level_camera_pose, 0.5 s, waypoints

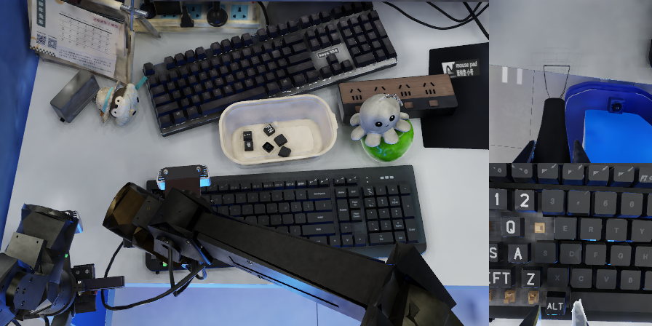R -99 822 268, -1 95 32, 100 -1 7, 21. L -262 792 184, -3 98 19, 100 2 9, 24. Camera 878, -3 90 43, 100 3 0
R475705317499595532600499507021 L434698296497598519600502509024

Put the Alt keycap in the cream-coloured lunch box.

R475710317500594533600498506021 L434698296498598518600501508000
